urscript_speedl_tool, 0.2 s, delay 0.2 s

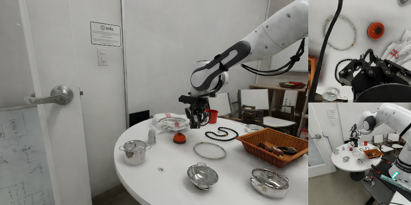R 227 332 795, -3 100 1, -74 -3 67, 32. Camera 403, 0 25 97, 100 -1 0

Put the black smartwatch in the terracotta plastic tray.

speedl(in_tool([-0.033, -0.124, -0.077, 0.03, -0.01, -0.74]), a=5)
rq_move(255)
